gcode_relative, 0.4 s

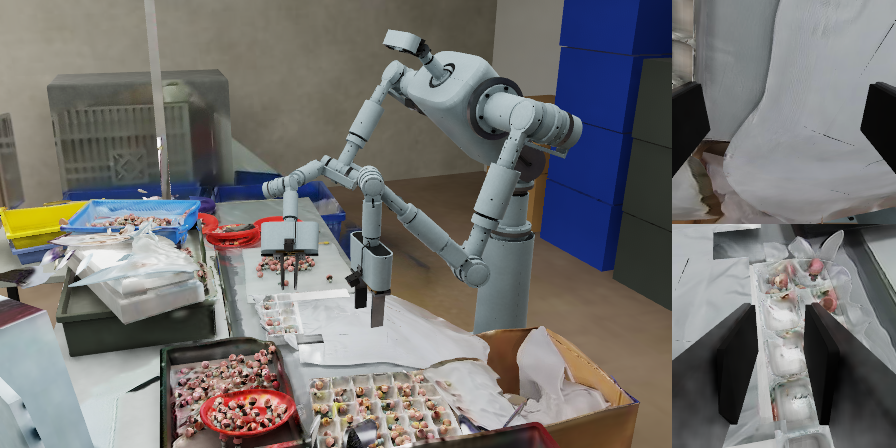R 571 135 105, 23 69 -69, 95 -33 0, 26. L 456 407 134, 1 -1 -100, 1 -100 1, 88. Camera 999 1680 857, -32 -88 -34, -94 34 0

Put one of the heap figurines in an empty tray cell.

T1 G91 G1 X-14.8 Y-18.2 Z-0.3 A-8.1 B0.9 C1.3 S42.0
T2 G91 G1 X0.0 Y0.0 Z0.0 A0.0 B0.0 C0.0 S87.6
